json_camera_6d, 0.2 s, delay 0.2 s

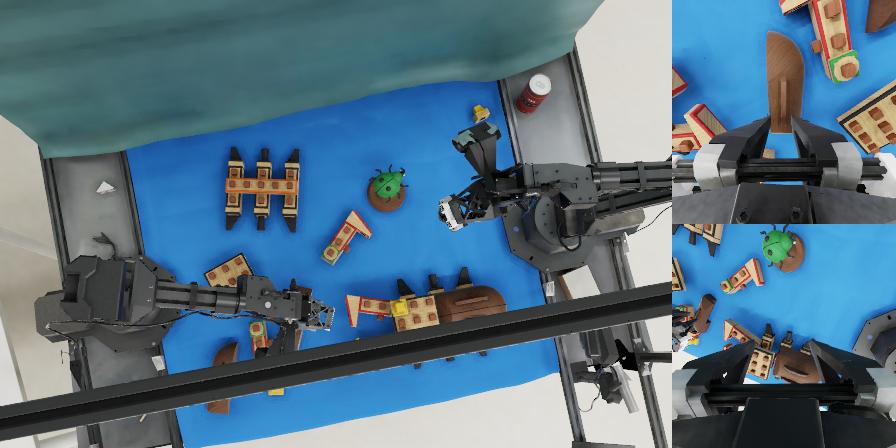R 231 -23 1162, -30 20 93, 87 -34 35, 66. L -80 183 1300, 0 20 98, -97 -23 5, 23. Camera 1399, 0 -21 -98
{"right": {"position": [0.231, -0.023, 1.162], "rotation": [-0.386, -0.920, 0.070, 0.872, -0.339, 0.353], "gripper": 0.066}, "left": {"position": [-0.080, 0.183, 1.300], "rotation": [-0.232, 0.953, -0.197, -0.973, -0.227, 0.049], "gripper": 0.023}}

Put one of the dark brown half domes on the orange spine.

{"right": {"position": [0.231, -0.023, 1.162], "rotation": [-0.386, -0.920, 0.070, 0.872, -0.339, 0.353], "gripper": 0.066}, "left": {"position": [-0.077, 0.187, 1.308], "rotation": [-0.233, 0.952, -0.199, -0.972, -0.224, 0.067], "gripper": 0.022}}
